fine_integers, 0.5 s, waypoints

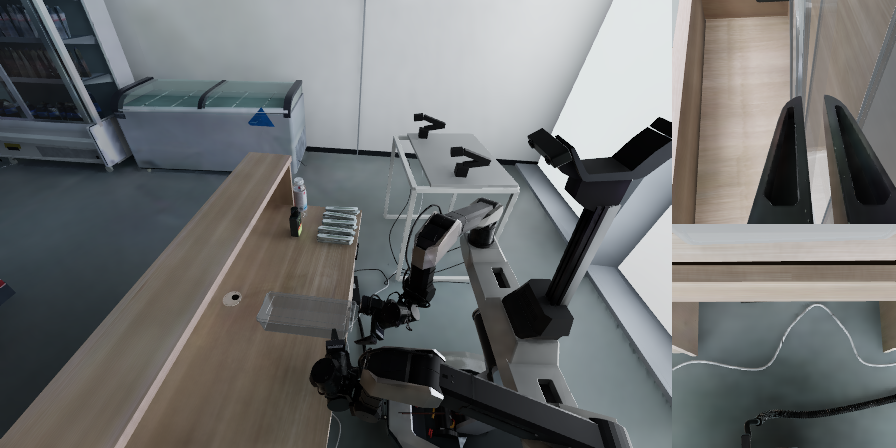R 403 -11 13, 78 -6 -62, -5 -100 3, 103. L 474 75 99, 17 -98 -13, -5 12 -99, 7. Camera 422 538 864, 8 -78 -62, -99 -11 0
40311,-1119,1340,27883,-564,13432,10323,47422,7460,9942,-2273,22784,-20109,709

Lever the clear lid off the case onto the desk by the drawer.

39341,-6119,6878,28457,-727,12884,8737,47984,7330,11115,-2079,22455,-19960,0
